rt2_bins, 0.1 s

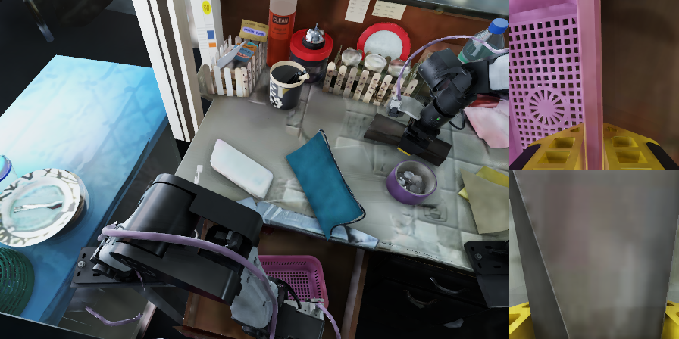R 307 -251 23, 10 20 -97, 85 -53 -2, 63. L -73 93 -109, 21 -24 -95, -97 2 -22, 9. Camera -190 165 651, 54 -3 -84, -3 -100 2

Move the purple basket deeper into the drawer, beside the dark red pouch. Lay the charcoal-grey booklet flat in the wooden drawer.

0 127 129 140 128 127 127 195 129 127 128 128 128 118 255
